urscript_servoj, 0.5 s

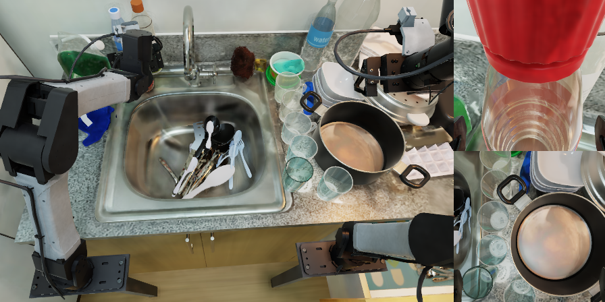R joints -12 77 99 -83 -7 -11, 278 -348 324, 49 2 -87, 2 -100 -1, 98. L joints -19 120 82 11 -32 -16, 571 204 156, 89 25 -39, 27 -96 1, 90. Camera -87 5 733, 48 -7 -87, -7 -100 4
servoj([-0.2141, 1.3403, 1.7199, -1.4512, -0.1252, -0.1990]) # right
rq_move(0) # right
servoj([-0.3388, 2.0966, 1.4278, 0.1859, -0.5550, -0.2739]) # left
rq_move(22) # left

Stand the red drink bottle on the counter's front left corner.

servoj([-0.3304, 2.0962, 1.4283, 0.1729, -0.5359, -0.2586]) # left
rq_move(24) # left
